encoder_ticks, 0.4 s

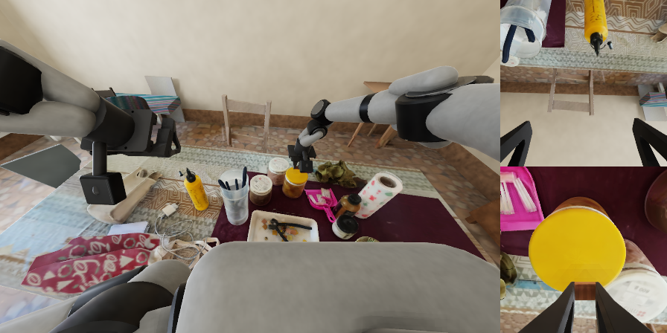R joints -77 14 -95 -43 -40 -55 -30, 535 -139 160, 0 0 -100, 4 100 0, 17. L joints 59 89 124 -126 35 -71 -99, 314 254 443, 55 -5 -84, 5 100 -3, 89. Torso joints 710. Base. Camera 63 59 649, 69 0 -72, 1 -100 0
1174,2205,973,1563,1596,1424,1708,17,2725,3065,3462,616,2442,1238,920,89,710,0,0,2048

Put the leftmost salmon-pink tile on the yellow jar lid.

1178,2201,976,1570,1591,1420,1710,13,2725,3065,3462,616,2442,1238,920,89,710,0,0,2048
